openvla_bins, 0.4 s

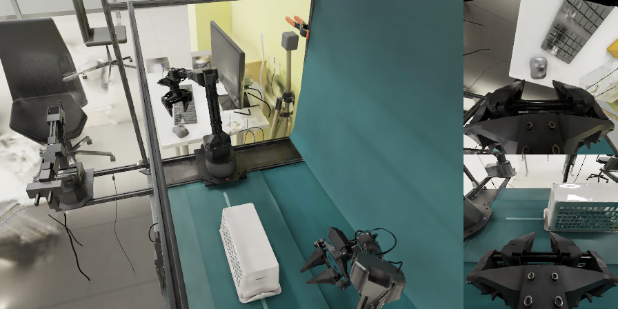R 227 367 1007, -86 50 8, -28 -60 75, 33. L -273 -213 1693, -1 78 62, 80 -37 48, 71. Camera 1009, 0 -77 -64

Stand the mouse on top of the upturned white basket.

128 128 128 128 128 128 118 128 128 128 128 128 128 254
